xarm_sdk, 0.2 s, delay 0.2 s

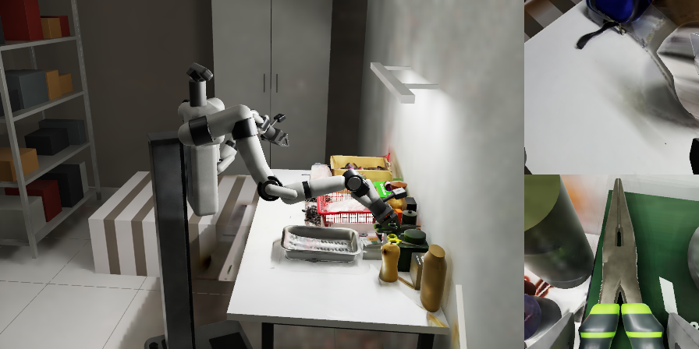R 635 -414 115, 66 -19 -73, -28 -96 -1, 49. L 503 344 230, 70 25 -67, 33 -95 0, 89. Base. Camera -345 -1672 866, 33 88 -34, 94 -35 0
right.set_servo_cartesian([634.7, -413.6, 114.7, -179.1, -43.4, -17.1])
right.set_gripper_position(466)
left.set_servo_cartesian([503.1, 343.6, 229.6, -179.8, -48.1, 18.9])
left.set_gripper_position(845)
base.move(0.0, 0.0, 0.0)

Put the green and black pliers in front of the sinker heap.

right.set_servo_cartesian([612.7, -399.5, 170.0, -178.4, -43.8, -16.3])
right.set_gripper_position(76)
left.set_gripper_position(844)
base.move(-0.1, 0.0, 0.0)
